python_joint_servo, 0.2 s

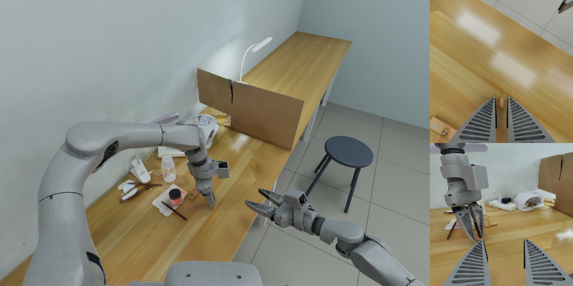R joints -119 -66 29 -132 57 -13 18, 471 -154 116, 67 66 -34, 70 -71 0, 69. L joints -37 25 115 -93 -65 52 -38, 508 4 34, 1 -21 -98, -100 -6 0, 20. Camera -125 1 878, 76 0 -64, 2 -100 2
right.servo_j([-2.080, -1.153, 0.509, -2.301, 1.000, -0.232, 0.310])
right.gripper.move(0.069)
left.servo_j([-0.637, 0.431, 2.009, -1.619, -1.137, 0.903, -0.671])
left.gripper.move(0.020)

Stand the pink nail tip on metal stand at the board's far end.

right.gripper.move(0.070)
left.servo_j([-0.633, 0.428, 2.008, -1.615, -1.137, 0.902, -0.667])
